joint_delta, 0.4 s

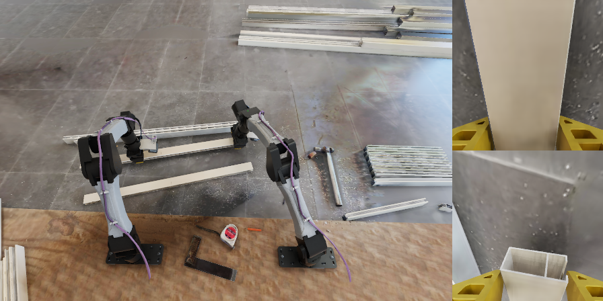R joints 23 152 139 -61 -9 102, 514 -57 29, 20 26 -95, -95 -18 -25, 42. L joints 11 130 99 -57 1 90, 432 391 16, 4 -2 -100, -98 -18 -4, 40. Camera -156 -41 910, 57 3 -82, 2 -100 -2

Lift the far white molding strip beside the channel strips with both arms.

R466528528535468435458 L461458442561474427460
